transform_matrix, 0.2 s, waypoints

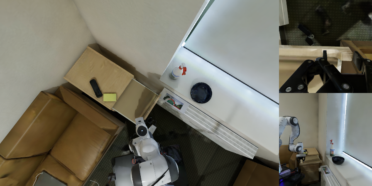R 400 24 -11, 1 0 -100, -72 70 -1, 57. Camera 491 28 1373, 15 -4 -99, -19 -98 1
matrix: -0.699 -0.715 0.013 0.400 -0.715 0.699 0.005 0.024 -0.012 -0.006 -1.000 -0.011; gripper: 0.057

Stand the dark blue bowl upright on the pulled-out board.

matrix: -0.694 -0.720 0.001 0.394 -0.720 0.694 -0.008 0.013 0.005 -0.006 -1.000 0.051; gripper: 0.056
